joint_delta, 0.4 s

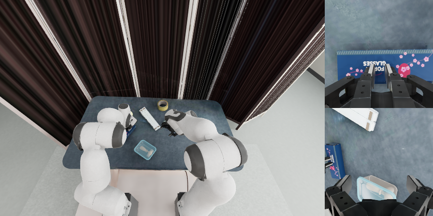R joints 52 -2 -40 -144 57 144 -54, 470 -86 171, 13 55 -83, -42 -73 -55, 85. L joints -17 23 16 -126 -3 150 74, 565 250 69, 4 8 -100, -87 50 1, 17. Camera -111 -53 1127, 66 -1 -75, -1 -100 0

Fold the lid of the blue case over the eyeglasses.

R500500500500500500500499 L517522491516486506520500
